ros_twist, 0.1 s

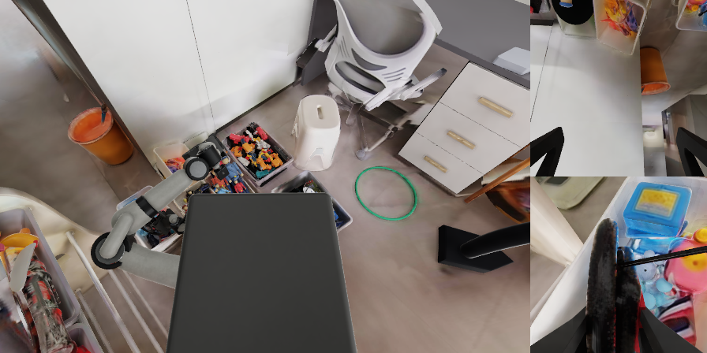R 258 482 282, 13 84 -53, 94 -28 -21, 33. L 393 227 637, 50 50 -71, -72 70 -2, 89. Camera -164 0 1392, 52 -1 -86, 0 -100 1

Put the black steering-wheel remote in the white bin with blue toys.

right_twist: {linear: {x: -0.006, y: 0.004, z: -0.010}, angular: {x: 0.00, y: 0.00, z: 0.00}}
right_gripper: {position: 0.000}
left_twist: {linear: {x: 0.000, y: 0.000, z: 0.000}, angular: {x: 0.00, y: 0.00, z: 0.00}}
left_gripper: {position: 0.089}
